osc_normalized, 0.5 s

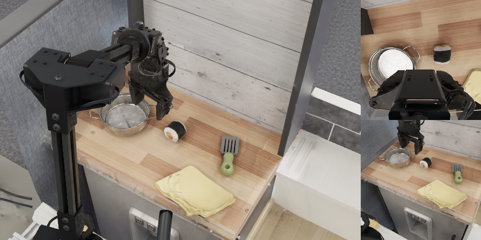R 312 93 75, 0 4 -100, -13 -99 -4, 48. Camera -195 -295 753, 56 36 -75, 54 -84 0

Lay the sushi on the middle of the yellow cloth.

[0.072, -0.166, -0.076, -0.022, -0.016, -0.015, -0.93]
